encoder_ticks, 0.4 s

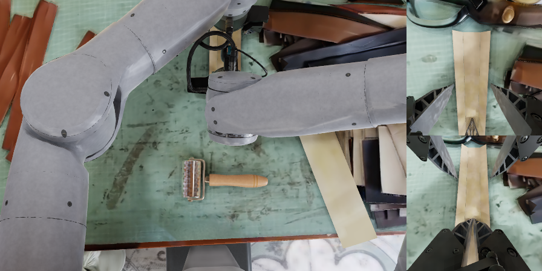R joints 3 -66 -34 -109 149 -13 -60, 405 -39 14, 43 -2 -90, -6 -100 0, 0. L joints 14 -92 4 -44 -161 44 73, 490 -44 18, 0 1 -100, -5 -100 -1, 72. Camera 155 12 909, 15 -1 -99, -4 -100 0
2079,1293,1659,811,3747,1896,1364,0,2202,1002,2098,1545,211,2551,2884,72

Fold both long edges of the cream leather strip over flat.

2076,1292,1657,814,3747,1896,1365,1,2206,1002,2100,1550,216,2553,2877,52
